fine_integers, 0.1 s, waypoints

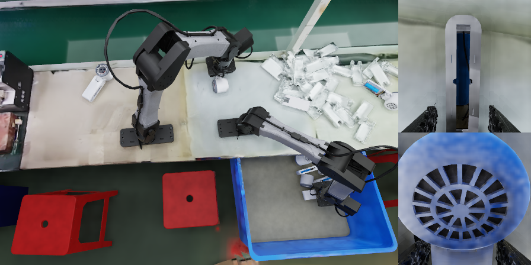R -281 -550 -245, 2 -29 -96, -100 -4 0, 55. L 235 -111 38, 25 3 -97, 11 -99 -1, 43. Camera -247 12 859, 27 -3 -96, -10 -100 0
-28104,-55048,-24484,21080,-20203,3214,5537,23452,-11105,3754,-30940,-1621,-3938,4336

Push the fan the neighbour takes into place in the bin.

-29060,-54952,-21998,21123,-20235,3225,5610,23104,-11004,6485,-30876,-1667,-4023,4432
